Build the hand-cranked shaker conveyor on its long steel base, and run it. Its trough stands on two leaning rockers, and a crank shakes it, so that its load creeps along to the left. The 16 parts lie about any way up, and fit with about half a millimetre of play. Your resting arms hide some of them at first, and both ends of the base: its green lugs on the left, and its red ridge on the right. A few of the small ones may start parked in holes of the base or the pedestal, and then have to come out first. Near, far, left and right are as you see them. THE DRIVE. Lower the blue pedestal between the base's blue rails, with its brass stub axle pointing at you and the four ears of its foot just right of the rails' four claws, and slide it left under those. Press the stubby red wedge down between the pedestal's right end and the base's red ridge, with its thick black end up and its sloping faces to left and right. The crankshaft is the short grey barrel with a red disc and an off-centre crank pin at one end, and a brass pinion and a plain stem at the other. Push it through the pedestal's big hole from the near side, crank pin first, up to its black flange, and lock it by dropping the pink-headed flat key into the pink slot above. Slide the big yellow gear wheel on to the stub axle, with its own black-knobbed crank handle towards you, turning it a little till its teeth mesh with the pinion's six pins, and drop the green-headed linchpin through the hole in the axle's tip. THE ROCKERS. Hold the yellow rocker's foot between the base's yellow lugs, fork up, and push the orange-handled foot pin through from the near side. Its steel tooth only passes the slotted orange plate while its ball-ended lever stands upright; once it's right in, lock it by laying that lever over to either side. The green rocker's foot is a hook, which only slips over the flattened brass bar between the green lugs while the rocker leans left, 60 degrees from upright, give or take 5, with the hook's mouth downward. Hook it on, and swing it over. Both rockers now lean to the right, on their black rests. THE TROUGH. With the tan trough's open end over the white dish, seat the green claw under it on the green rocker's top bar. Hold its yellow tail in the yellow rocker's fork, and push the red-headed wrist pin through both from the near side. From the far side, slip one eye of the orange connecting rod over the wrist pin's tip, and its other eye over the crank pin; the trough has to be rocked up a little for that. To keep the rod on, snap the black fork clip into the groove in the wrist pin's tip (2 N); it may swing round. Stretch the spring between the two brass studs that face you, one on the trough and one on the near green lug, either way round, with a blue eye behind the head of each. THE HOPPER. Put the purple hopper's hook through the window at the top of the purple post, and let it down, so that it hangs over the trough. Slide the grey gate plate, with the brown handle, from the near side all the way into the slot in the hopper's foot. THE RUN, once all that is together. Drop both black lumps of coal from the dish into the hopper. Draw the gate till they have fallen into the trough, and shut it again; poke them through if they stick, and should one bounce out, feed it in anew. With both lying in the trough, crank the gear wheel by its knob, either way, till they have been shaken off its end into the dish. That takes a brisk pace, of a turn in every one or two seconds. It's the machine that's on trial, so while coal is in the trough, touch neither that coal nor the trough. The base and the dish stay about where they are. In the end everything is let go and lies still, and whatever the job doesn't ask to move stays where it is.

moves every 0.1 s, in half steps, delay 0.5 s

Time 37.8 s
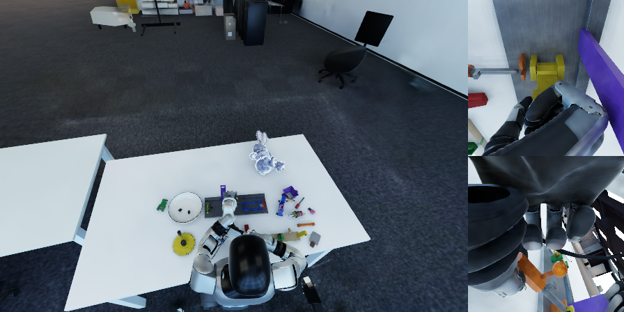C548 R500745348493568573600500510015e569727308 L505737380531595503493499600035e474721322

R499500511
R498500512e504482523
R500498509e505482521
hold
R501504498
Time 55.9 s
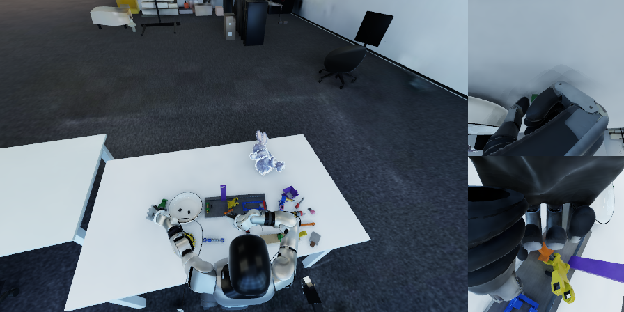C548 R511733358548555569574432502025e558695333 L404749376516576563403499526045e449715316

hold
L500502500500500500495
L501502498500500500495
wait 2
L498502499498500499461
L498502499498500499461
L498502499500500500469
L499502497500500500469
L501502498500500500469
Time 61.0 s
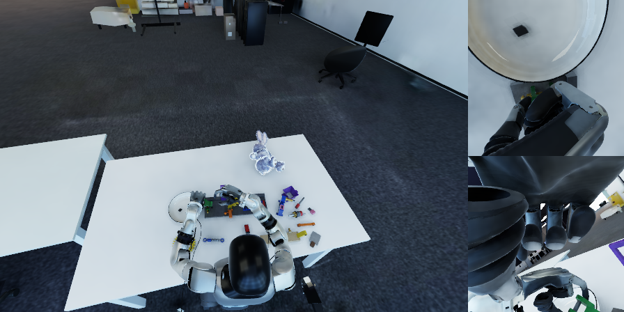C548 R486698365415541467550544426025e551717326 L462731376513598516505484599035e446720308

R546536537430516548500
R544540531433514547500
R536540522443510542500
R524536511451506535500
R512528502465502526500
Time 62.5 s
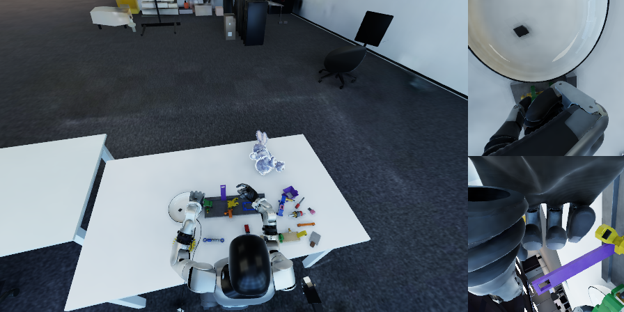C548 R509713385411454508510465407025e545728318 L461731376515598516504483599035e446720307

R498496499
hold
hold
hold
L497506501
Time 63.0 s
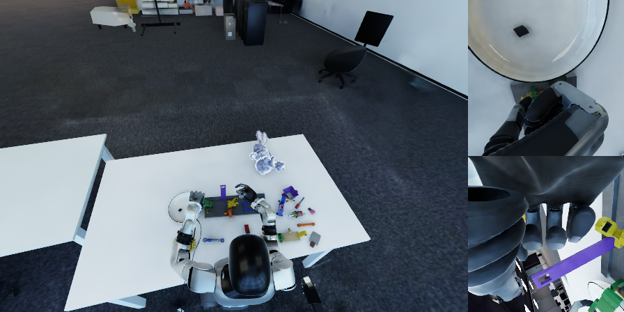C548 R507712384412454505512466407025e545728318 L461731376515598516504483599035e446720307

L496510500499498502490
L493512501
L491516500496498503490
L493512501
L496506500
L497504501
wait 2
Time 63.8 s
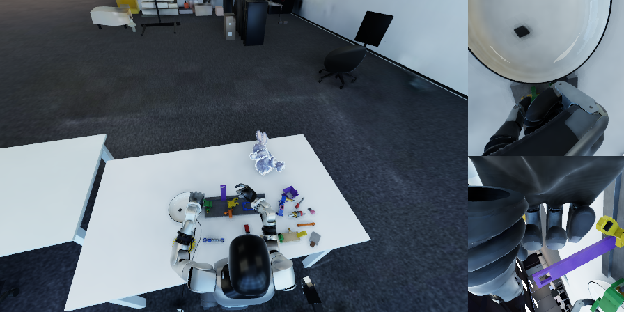C548 R507712384412453505512467406025e545728318 L461732376515598515503484599035e446720307

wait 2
L496504500
L496508500
L496508500
L496506500
L496504498
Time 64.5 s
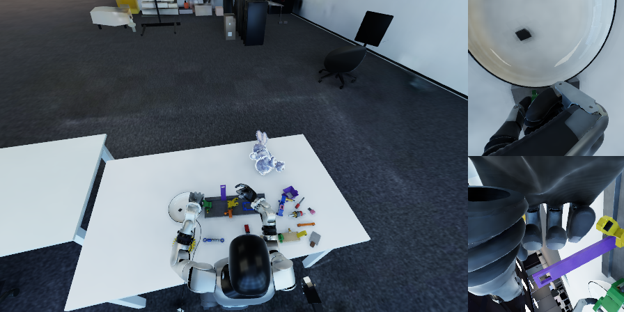C548 R507712384412453505512467406025e545728318 L460733376515598514503485599035e446720307

L498504495
L498504495498498499490
L499502493496496498490
L498504495491494500490
L497504496488492498490
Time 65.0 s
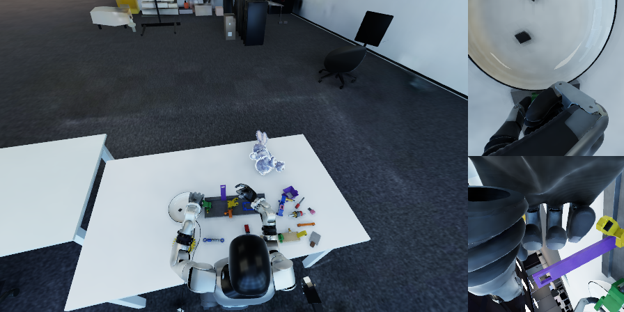C548 R507712384412453505512467406025e545728318 L460734376514598515503485599035e446721307

L498506499482492499490
L497508501483492498490
L497508501483490498490
L497508501483490498490
L498504499488492498490
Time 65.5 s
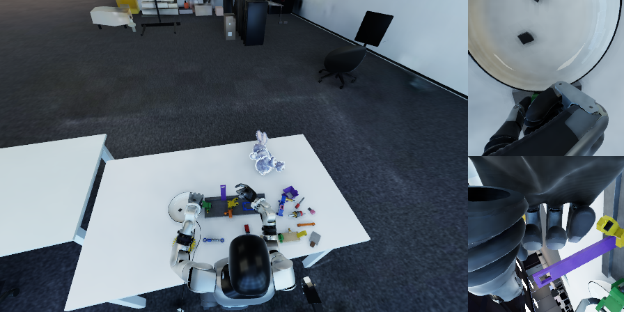C548 R507712384412453505512467406025e545728318 L460735376514598511500489599035e447720307

L498504499494496499490
hold
hold
hold
hold
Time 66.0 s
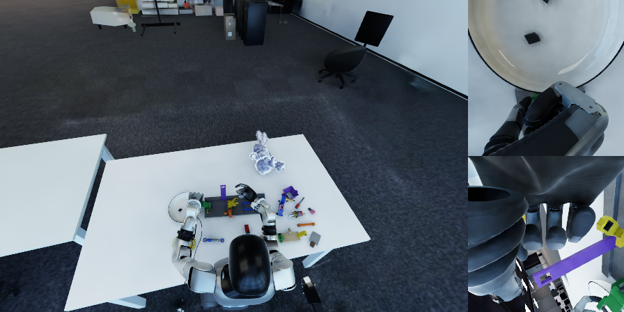C548 R507712384412453505512467406025e545728318 L459736376515599502495499600035e448719310

hold
L500502500
L497506501
L497506501
L498504499
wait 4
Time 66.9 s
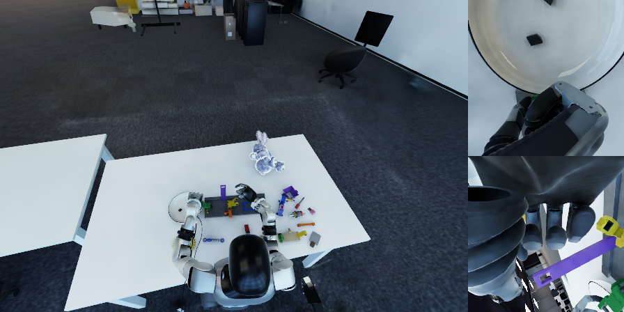C548 R507712384412453505512467406025e545728318 L458736376515599501493500600035e448719311

L500502500
L497504501
L496506500497500501490
L496508500
L494510499
L493508501497498501490
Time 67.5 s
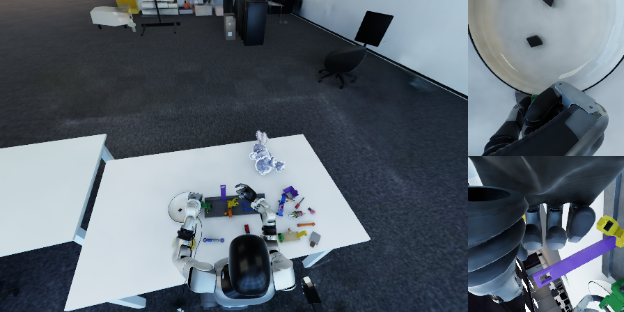C548 R507712384412453505512467406025e545728318 L458737376515599501493500600035e448719311

L496506500
L496504500
L498504499
L498504499
L498504499
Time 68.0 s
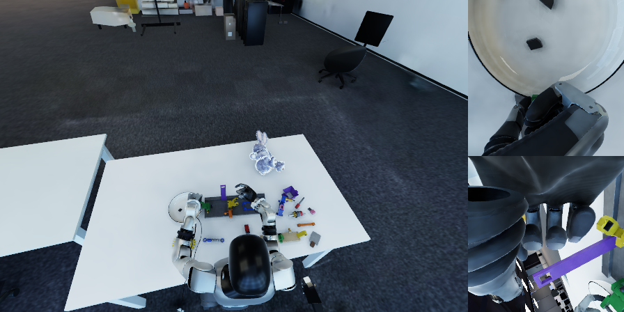C548 R507712384412453505512467406025e545728318 L458738376514599500493501600035e448719310

L498504499
L498504499
L498504499
L498502499
L499500502
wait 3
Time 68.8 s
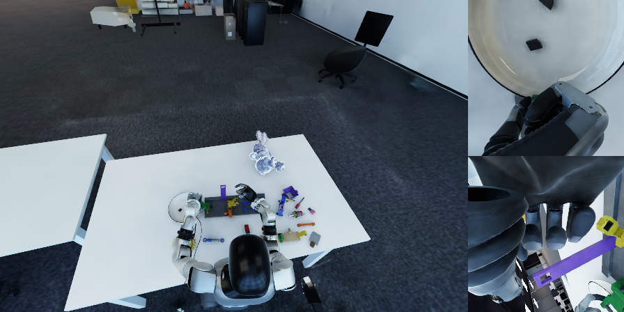C548 R507712384412453505512467406025e545728318 L458738376515599500493501600035e448719311

hold
L503496499502500513490
L507492499500500525490
L509490500500500530490
L509488500498500533490
L512488500499500536490
L509490500499498531490
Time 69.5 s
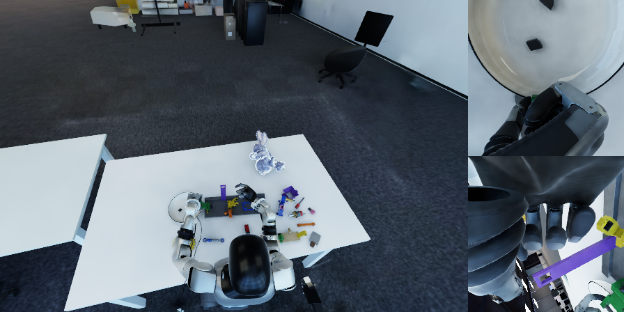C548 R507712384412453505512467406025e545728318 L458738376514599499493502600035e448718311

L512490500499498531490
L512490500500500534490
L511492501500500530490
L511492501499500531490
L513492501498498533490
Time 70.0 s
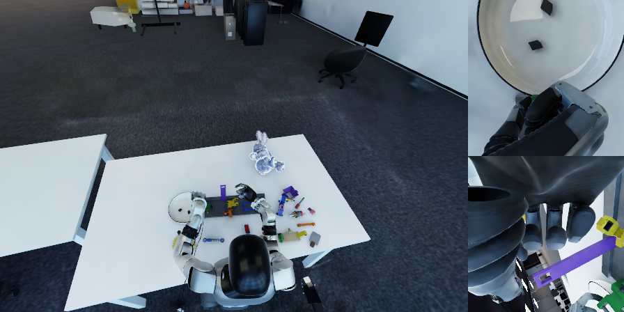C548 R507712384412453505512467406025e545728318 L460735376488599498493502600035e450717315

L511492501499500531490
L512494500499500531490
L513494501500500534490
L512494502500498530490
L512494502499498531490
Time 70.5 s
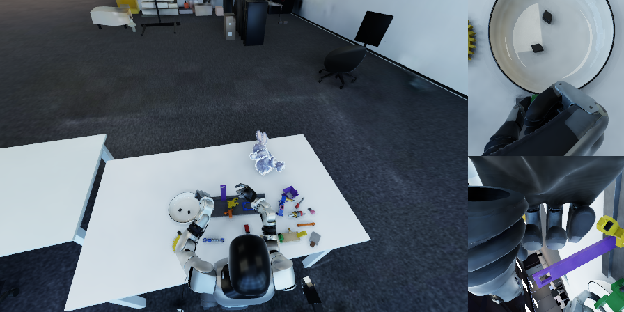C548 R507712384412453505512467406025e545728318 L462734376467594496492502600035e453716318

L512494502498500533490
L512494502499500531490
L513496501498500533490
L515496502499500536490
L513496501499500531490
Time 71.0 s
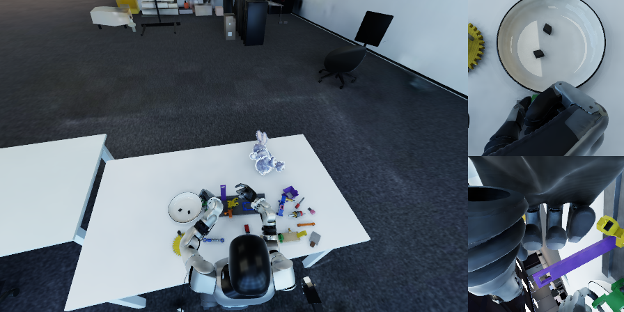C548 R507712384412453505512467406025e545728318 L465733377447585495492501600035e457715321

L513498501499500531490e520482518
L515498502500500534490e523480520
L513500501498498529490
L512500502500498530490
L515500502500500534490
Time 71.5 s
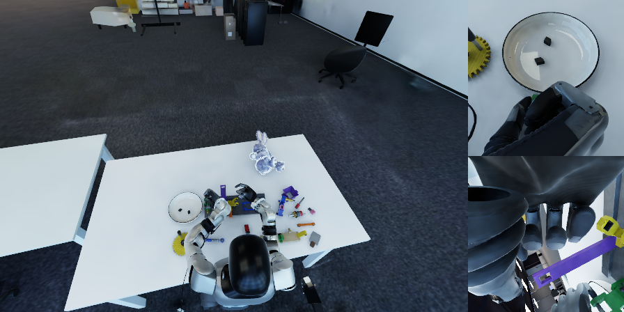C548 R507712384412453505512467406025e545728318 L468732377428569494492501600035e462714324

L512500502499500531490
L514500503500500525490e528486511
L515502502498500520490e528484511
L515502502500500516490
L517504502501500507490
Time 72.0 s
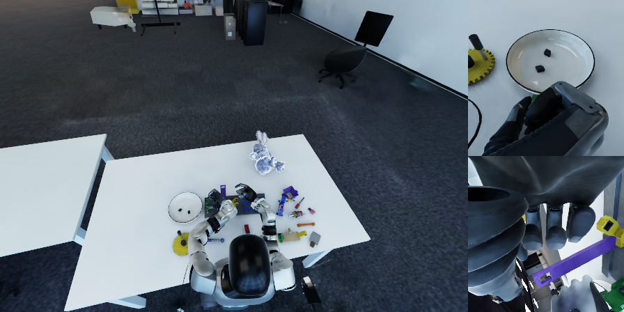C548 R507712384412453505512467406025e545728318 L471732377413549493492501600035e467711327

L519504503
L520506502
L520504502
L517504502e511492504
L517504502502504496490
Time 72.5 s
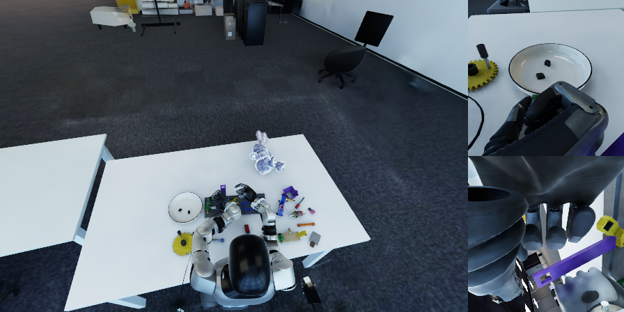C548 R507712384412453505512467406025e545728318 L473733377407536491491501600035e472710328

L515504502500504496490
L515504502500506496490
L515504502501506494490
L517504502501506494490
L517504502500504496490
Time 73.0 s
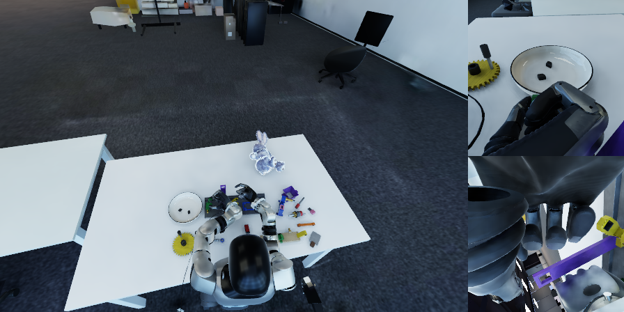C548 R507712384412453505512467406025e545728318 L473733377407535490489500599035e474710329

L515504502500504496490
L515504502500504496514
L515504502500506496514
L515502502500506496512
L508498502
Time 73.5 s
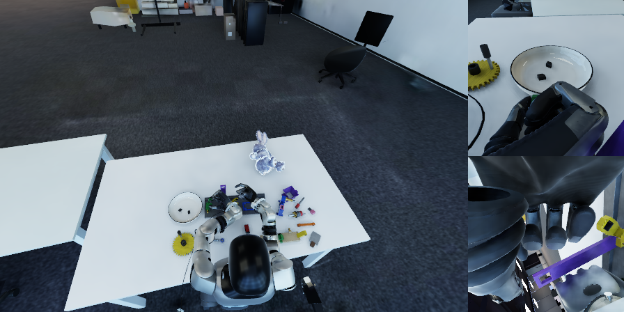C548 R507712384412453505512467406025e545728318 L473733377407535490489500599035e475709329

L503496504
L501496503
L499496502
L499496502
L499496502
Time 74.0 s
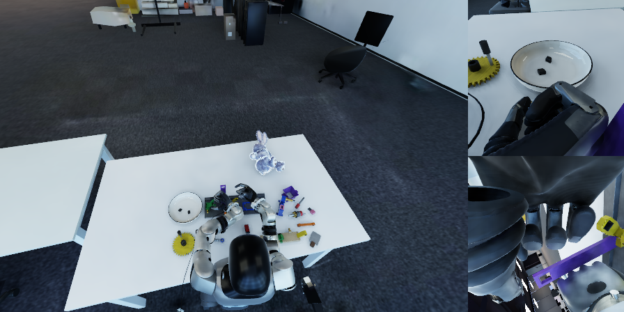C548 R507712384412453505512467406025e545728318 L475734377408537491491502600040e475709329

hold
hold
hold
hold
R508500511509508487506 L487492499
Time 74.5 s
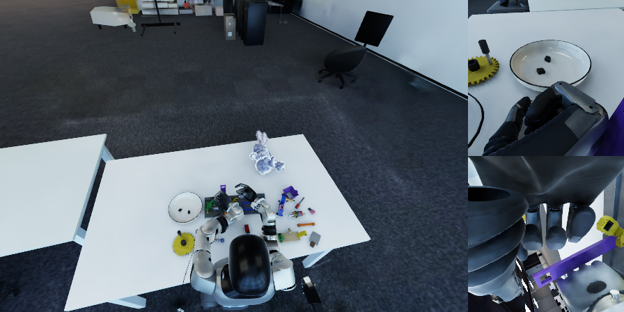C548 R507712384412453505512467406025e545728318 L476734377408538492492501600040e475709329

R517500523517516473506 L476486498
R529494539531526456500 L465478497
R538492546540532444500 L465476497
R542482548550534438500 L452474501497502496500
R544476545554534436500 L443474503497500494500
R542468539558530436500 L439472503498498492500
R541462534558528436500 L439472503496496491500
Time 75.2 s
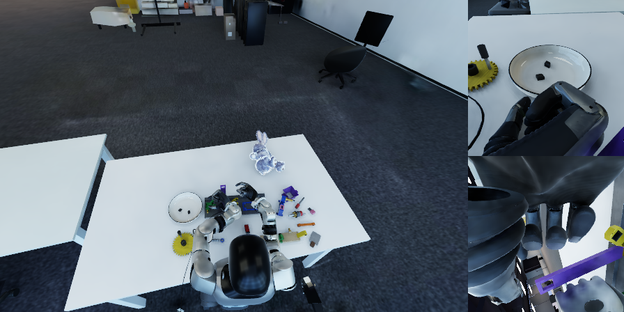C548 R509711387407464508502475403028e547727319 L471731378407537492491500600040e470708329

R536458527561522435500 L448476499497496494500
R532456520561520435500 L457480499497498494500
R525458512562516434500 L479490500498500495500
R521460507562512434500 L493496501
R515468502560506433500
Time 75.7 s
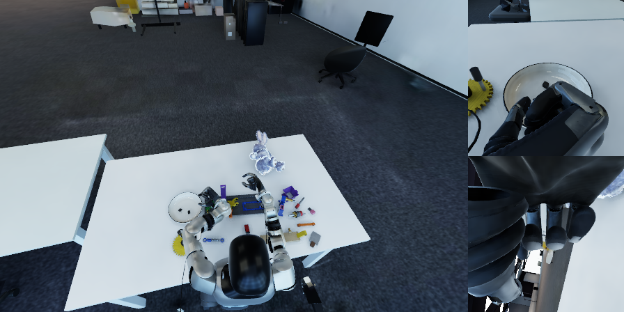C548 R518704396403507524478525406028e553722323 L456724378408538489488501599040e459703328

R514474496558502432500
R512486491555498430500
R511494488551494428500
R516512484546488425500
R520526481541486422500
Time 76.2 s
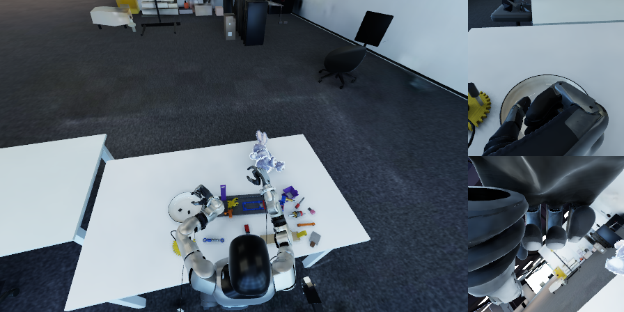C548 R522696398415534540492568427028e560716325 L451722378409539488488501599040e455700326

R536548476530482421500
R546562475524480420500
R572578469510480419500 Le501490503
R588590464502482419500 Le501490503
R608590457489486425500
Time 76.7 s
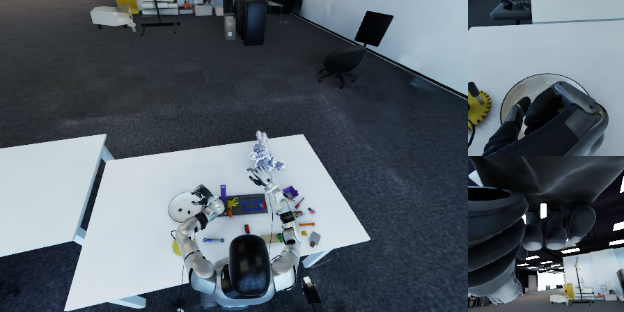C548 R524696394437558552540581458028e567709324 L452722378409540488488502599040e455700326

R617588453480490432500 L499504497
R622576449474496444500
R621570446471502452500
R607552451474506465500
R591540459479508472500
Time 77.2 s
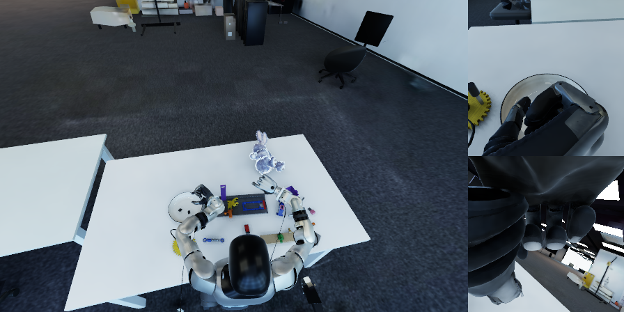C548 R537713386473583549586543475028e576700321 L452722378409540488488502599040e455699327

R571530471483508481500
R560522478487508486500
R540510490495508493500
R527500497499508497500
R515492502503506499500
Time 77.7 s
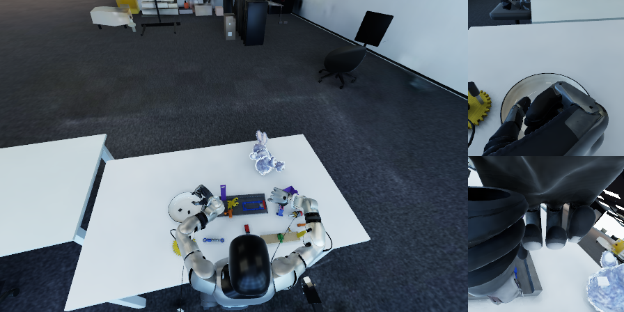C548 R561729374505596529596504472028e581695316 L452722378409540488488502599041e455699327

R511492504504506502500
R511492504504506502500
R511492504504506502500
R509492505504504502500
R507494504
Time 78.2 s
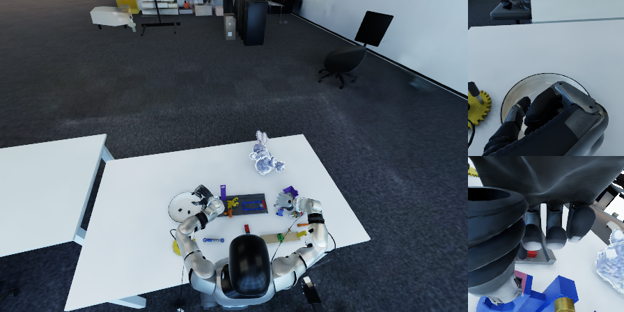C548 R565732371510597524596497471029e582694315 L452722378409540488488502599041e455699327

R504498502
hold
hold
hold
hold
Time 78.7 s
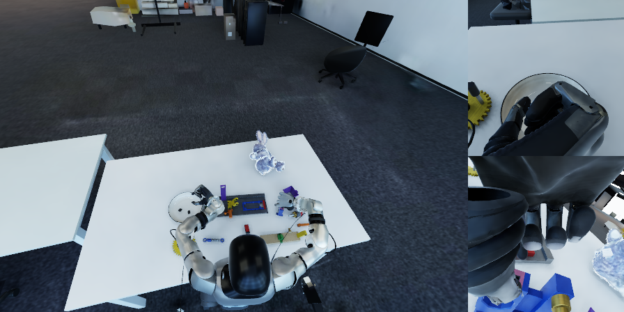C548 R567732372510596524595498470029e582694315 L452722378409540488488502599041e455699327

R501506503
R501512503
R500516504499500502500
R498518504
R500520504
R501520503
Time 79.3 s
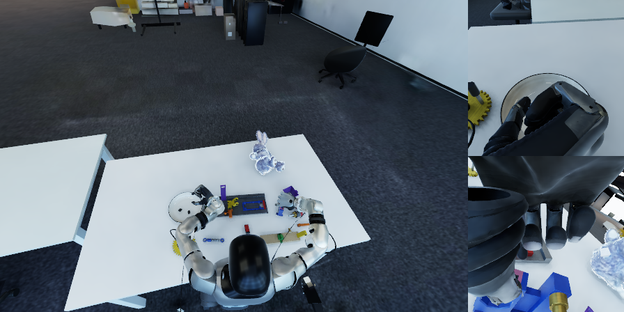C548 R567731372510596525595498469029e582694315 L452722378409540488488502599041e455699327

R501522503
R501520503
R501522503
R500518500
R500512500
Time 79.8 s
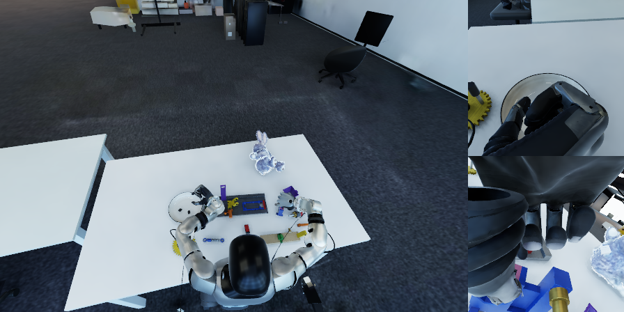C548 R567734373510596525595498469029e582695316 L452722378409540488488502599041e455699327

R498508499
R498506499
R496504498
R496504498
R496502498
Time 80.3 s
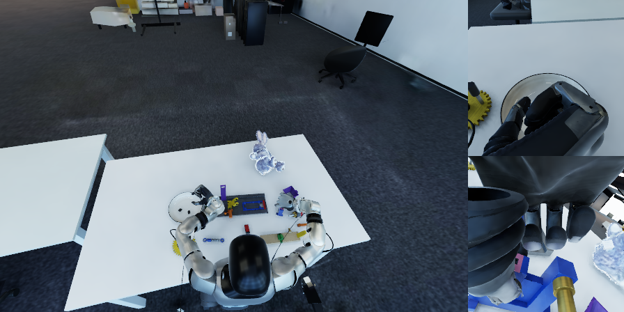C548 R568737374510596525595499469029e581696316 L452722378409540488488502599041e455699327

R498502499
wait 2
R500500500499500502493
R500500500499500502493
hold
R500500500
R500500500500500500477
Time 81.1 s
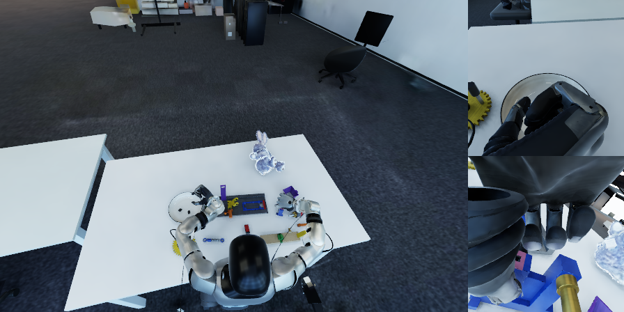C548 R567738374510596525595498469029e581696317 L452722378409540488488502599041e455699327

R500500500500500500476
R499500502500500500484
R500500500500500500484
R500500500500500500484
R500486500
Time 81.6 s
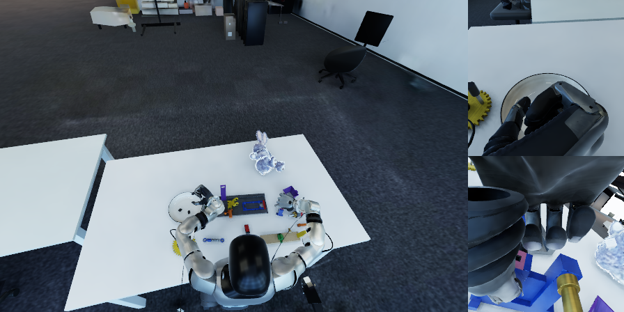C548 R567738373509597524595499469019e581696317 L452722378409540488488502599041e455699327

R500474500
R500454500
R500440500
R499454502
R499476502
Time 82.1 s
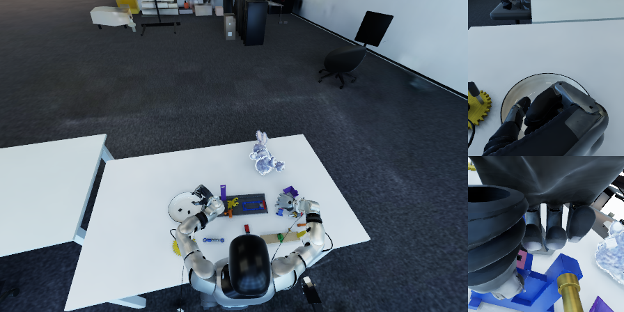C548 R567738373509597524595499469019e581696317 L452722378409540488488502599041e455699327

R500494500
R499494502
R498494504
R498494504
R499494502
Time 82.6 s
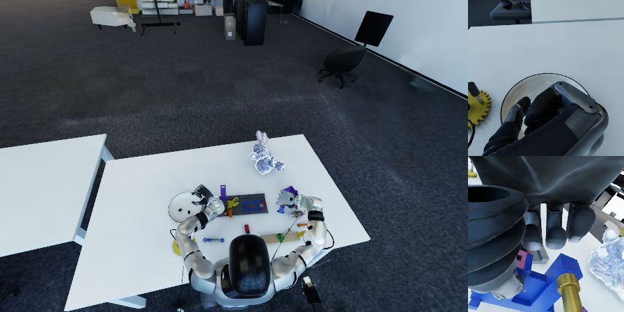C548 R568730373510597523595498469020e581692317 L452722378409540488488502599041e455699327

R499496502
R499496502
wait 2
R473490515509496500490
R450480529518492501490
R415470547528492499490
R396468557532494500490
R377464565533508498490
R375464568534522496490
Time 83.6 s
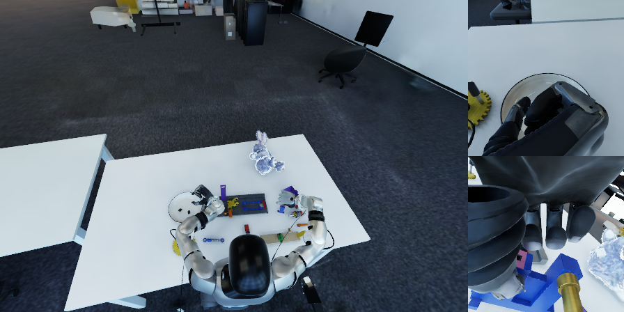C548 R567729374509596525595499470020e580693318 L452722378409540488488502599041e455699327

R388472557523548495490
R408480547515568494490
R440492522504582497490
R467502502497586501490
R490512481490586506490
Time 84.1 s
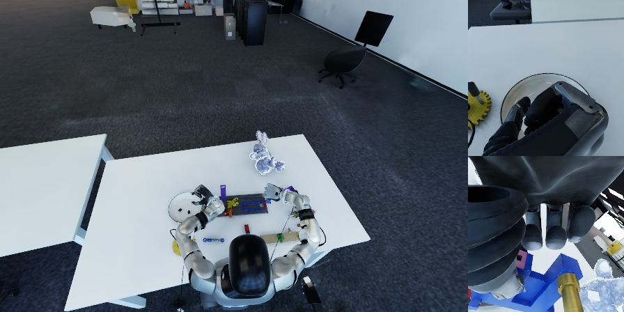C548 R544724386513589545595502470020e575698322 L452722378409540488488502599041e455699327

R496516470489584508490
R499520461490580515490
R498520458491574520490
R496518461496560520490
R494516469498548520490
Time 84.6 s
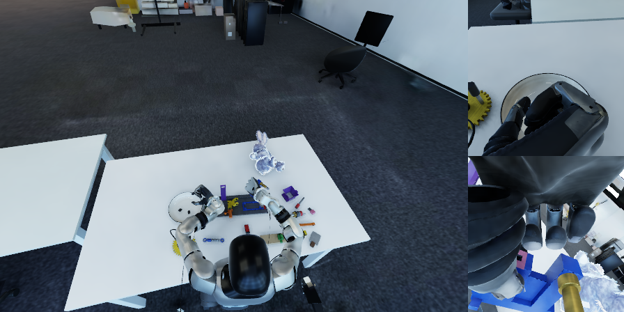C548 R530724390536588531565500424020e563707327 L452722378409540488488502599041e455699327

R495512477503536515490
R494508483504528514490
R496502491505516507490
R494500494504506500490
R496498498
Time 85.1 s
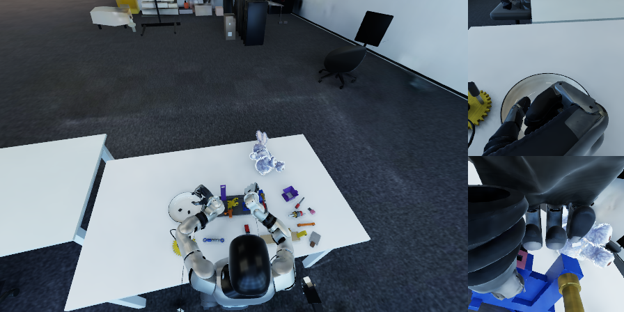C548 R529729382532595504520497402020e554714328 L452722378409540488488502599041e455699327

R495498497
R494498499
R494498499
R496500500
hold
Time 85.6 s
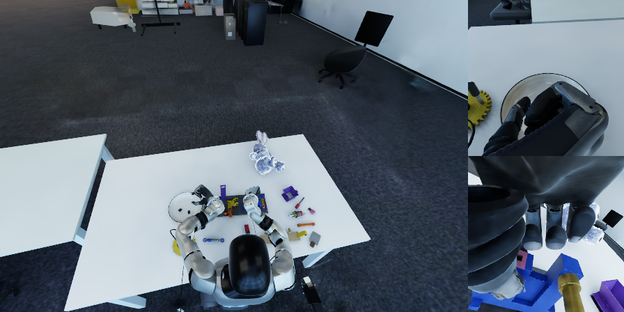C548 R529730380525597500507498400020e551716327 L452722378409540488488502599041e455699327

hold
hold
hold
R498506499501500503490
R498512499
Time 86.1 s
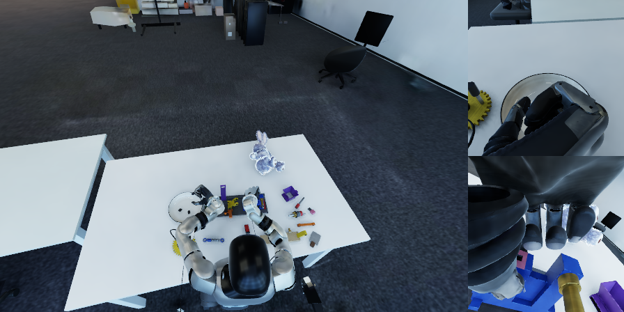C548 R529730380527596501507500400020e551716327 L452722378409540488488502599041e455699327

R498516499
R499508502
hold
hold
hold
hold
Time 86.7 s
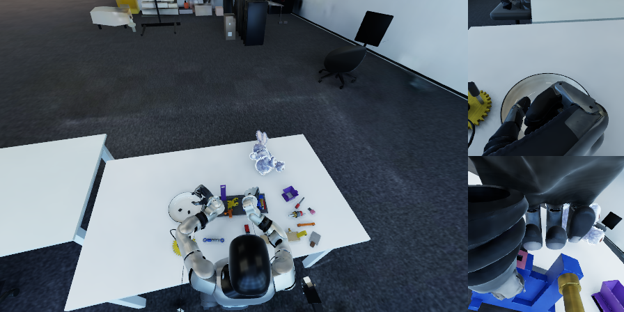C548 R529732380526596502508500400020e551717327 L452722378409540488488502599041e455699327

R500504500499502502490
R500508500
R500512500
R502514501
R500510500
R501506498
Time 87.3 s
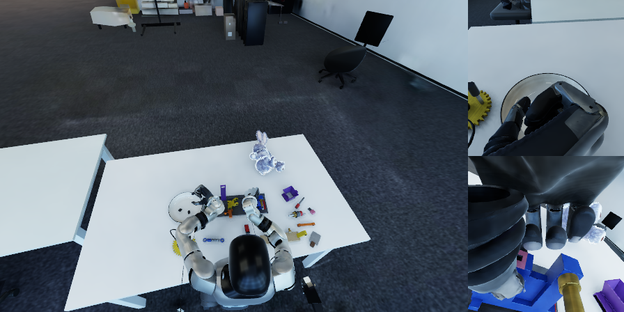C548 R528732380526597502507500400020e551718326 L452722378409540488488502599041e455699327

hold
hold
hold
hold
R500506500
